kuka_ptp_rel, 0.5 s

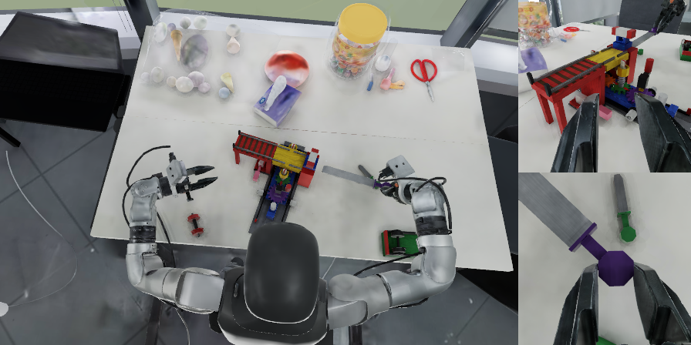R joints -64 -83 50 15 49 52 48, 323 -298 101, 39 22 -89, 52 -85 1, 24. L joints -16 53 12 9 -44 9 -74, 295 176 158, 43 -90 -10, -90 -43 0, 25. Camera -41 37 993, 39 2 -92, 9 -100 2

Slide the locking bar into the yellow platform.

R: PTP_REL {A1 3.39, A2 -0.86, A3 -2.14, A4 -3.07, A5 4.43, A6 -0.99, A7 -4.43}
R: GRIP(10.2)
L: PTP_REL {A1 0.06, A2 0.37, A3 -0.46, A4 0.04, A5 -0.48, A6 -0.34, A7 0.14}
